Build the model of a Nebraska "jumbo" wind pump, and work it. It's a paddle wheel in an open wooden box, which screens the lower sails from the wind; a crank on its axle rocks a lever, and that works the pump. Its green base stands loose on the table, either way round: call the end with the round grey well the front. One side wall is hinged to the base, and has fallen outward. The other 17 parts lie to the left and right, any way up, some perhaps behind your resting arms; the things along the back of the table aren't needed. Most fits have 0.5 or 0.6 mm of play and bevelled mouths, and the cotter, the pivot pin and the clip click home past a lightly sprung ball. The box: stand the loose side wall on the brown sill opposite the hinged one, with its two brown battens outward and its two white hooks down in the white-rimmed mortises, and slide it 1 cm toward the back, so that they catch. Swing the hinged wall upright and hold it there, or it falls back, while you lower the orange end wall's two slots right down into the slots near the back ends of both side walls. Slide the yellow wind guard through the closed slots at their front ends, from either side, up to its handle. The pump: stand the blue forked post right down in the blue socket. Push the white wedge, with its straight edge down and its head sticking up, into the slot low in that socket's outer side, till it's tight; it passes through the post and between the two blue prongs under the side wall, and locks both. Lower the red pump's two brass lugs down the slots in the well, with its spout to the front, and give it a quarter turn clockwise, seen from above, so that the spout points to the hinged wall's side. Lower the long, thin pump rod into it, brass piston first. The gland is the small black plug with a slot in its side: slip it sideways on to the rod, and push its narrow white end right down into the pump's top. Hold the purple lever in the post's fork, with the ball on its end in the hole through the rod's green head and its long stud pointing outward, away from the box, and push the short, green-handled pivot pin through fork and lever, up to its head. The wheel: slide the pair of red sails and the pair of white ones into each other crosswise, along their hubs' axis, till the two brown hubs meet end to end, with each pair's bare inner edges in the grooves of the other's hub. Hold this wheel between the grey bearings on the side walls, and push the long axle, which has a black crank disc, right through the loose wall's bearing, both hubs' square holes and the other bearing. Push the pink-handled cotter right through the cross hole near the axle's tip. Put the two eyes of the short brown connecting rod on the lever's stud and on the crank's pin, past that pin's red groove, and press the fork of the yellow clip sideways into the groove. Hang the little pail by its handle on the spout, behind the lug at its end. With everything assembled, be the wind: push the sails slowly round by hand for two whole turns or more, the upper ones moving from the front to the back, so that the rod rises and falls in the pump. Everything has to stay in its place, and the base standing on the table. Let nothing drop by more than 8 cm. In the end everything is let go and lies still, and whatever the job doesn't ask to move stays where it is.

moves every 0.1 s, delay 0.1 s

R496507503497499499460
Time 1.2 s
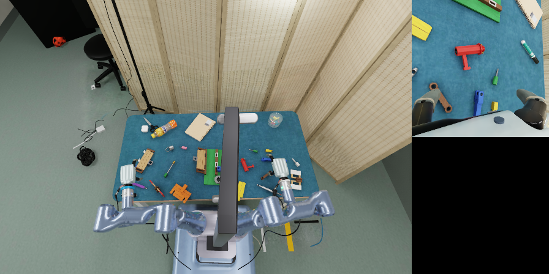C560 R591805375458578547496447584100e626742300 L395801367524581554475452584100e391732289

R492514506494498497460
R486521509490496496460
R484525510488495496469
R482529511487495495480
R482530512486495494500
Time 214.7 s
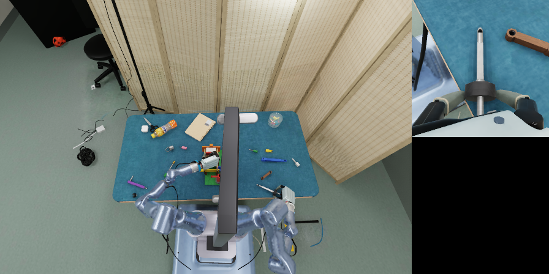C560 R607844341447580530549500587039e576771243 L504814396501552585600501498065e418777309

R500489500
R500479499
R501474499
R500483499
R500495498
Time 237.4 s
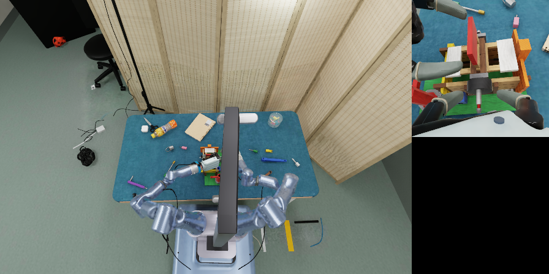C560 R521818396432573496504509599045e600765328 L505807390504551586600500496071e413772308

R503500502 L494501505
R503500502 L494501505
R503500502 L495501504
R503500502 L495500504
R502500501 L495500504
R502500501 L495500504
L494501505
L494501505
L495500504
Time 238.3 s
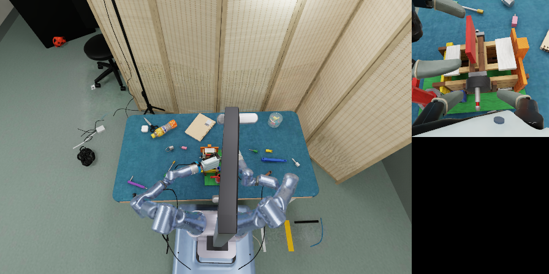C560 R522818397432573496504509599045e600765328 L505806391504551586600500496071e413772308

L496500503
L496500503
L496500503
L496500503
L497501502
L497500502
R500506499502500503522 L497500502
R500512498504501506522 L497500502
R500522494506503508513 L498501502
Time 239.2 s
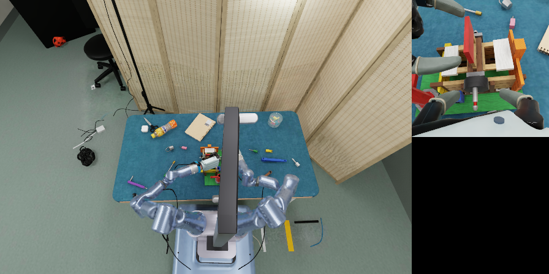C560 R523819397429571499505506600062e600768323 L505806391503551586600500496071e413772308

R499526493508504510505 L498501502
R499524493506502509500 L498500502
R499519494504501506500 L498500502
R493513497503500503500 L498500501
R487512498 L498500501
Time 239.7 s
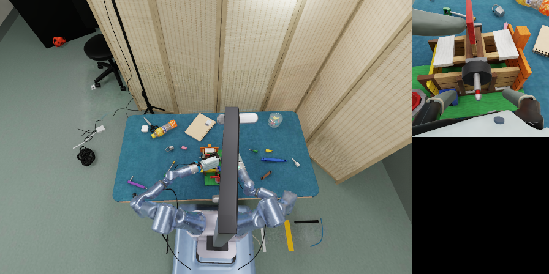C560 R523828396421561509510498599063e598779309 L504806391503551586600500497071e413772308

R487507499e493500511 L498501501
R489505500e496497514 L498501502
R492505500 L499501501
R493505500 L499500501
R493503499
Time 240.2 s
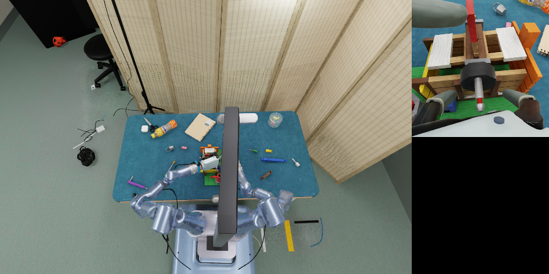C560 R519832396421560509510497600063e595780311 L504807391502551586600501497071e413772308

R496501499e500497508
R497500499e501496508
R499501502
R499500504
R499500505
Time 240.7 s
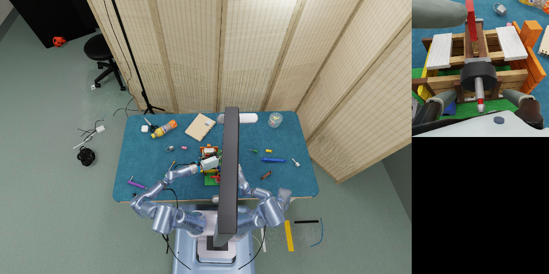C560 R518832396421560509509497600063e594780313 L504807391502551586600501497071e413772308

R499500506
R500500504e500495510
R500500502e501495509
hold
hold
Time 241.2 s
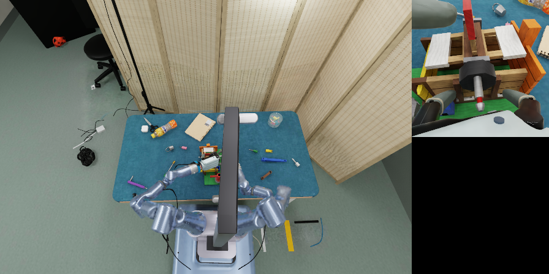C560 R517833398421560509509497600064e594778316 L504807391502551586600501497071e413772308

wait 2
R500500499
R500500497
R512490496
R522482494
R519487497
R507497499
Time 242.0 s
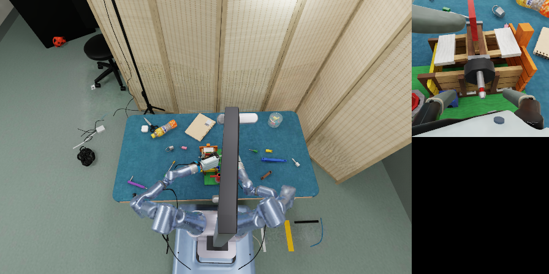C560 R523828397421560509509497600064e599775315 L504807391502551586600501497072e413772308

hold
R498500499
R498500499
R498500499
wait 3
R510493496502498495500 L496496506498496499460
R520486493504496490500 L492492511496492497460
R531482492506495487500 L488489517496489496479
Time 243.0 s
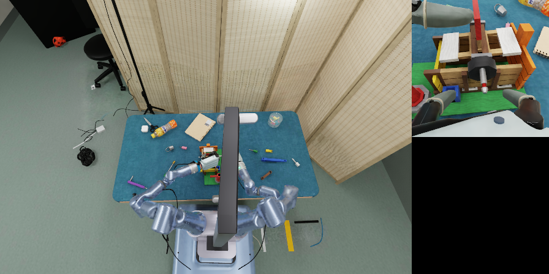C560 R525826396423564508506495600064e602773315 L503806393500553585600499501044e412771309

R534482492506495486500 L487490519494488495500
R524488494504497490500 L491493514496491497500
R523487495504497490500 L490496514496491497500
R526484492505495487500 L487500516493488495500
R523487495504496490500e515484490 L488499515496490497500
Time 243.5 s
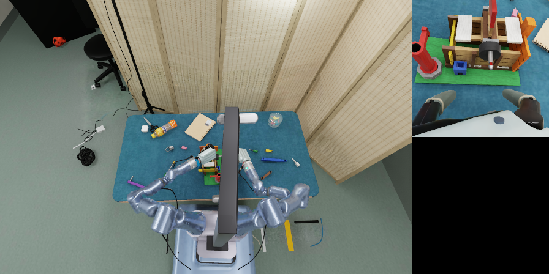C560 R539817392439578509494484599064e613762312 L496803401487563577597491523033e410766314

R523487494504496490500e515483488 L488501514496490497500
R526483492505495488500 L486505515493488495500
R522486495505497490500 L488503513495490497500
R522487494504496490500 L487506513495490497500
R526483492505495488500 L485509515493487495500
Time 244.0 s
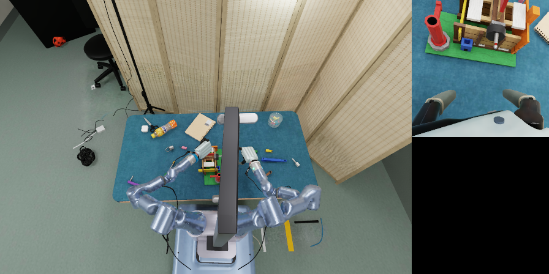C560 R549810389452587511484478596064e621751308 L490804408479570568591488541033e410762318

R523486495504496490500 L487507513495490496500
R522486495504496490500 L489508511495490496500
R526481493506495487500 L486511513493487495500e505495511
R522484495505496490500 L488508511494490496500e504494510
R522485494504496490500 L487507511495491497500
